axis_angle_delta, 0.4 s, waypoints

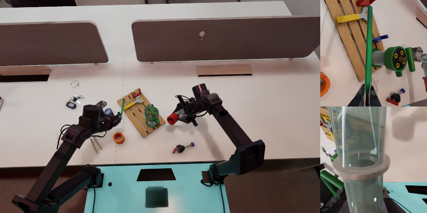R 273 -109 165, 7 66 -74, -70 -50 -51, 35. L 244 168 199, 54 -46 -71, 15 -78 61, 6. Camera -112 -27 968, 48 0 -88, -3 -100 -1

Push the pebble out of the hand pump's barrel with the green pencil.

right rotation: 0.40 0.91 -0.10 0.1; gripper: 0.0
left position: -10.1 -10.9 6.2; rotation: -0.57 0.48 -0.67 29.7; gripper: 0.0
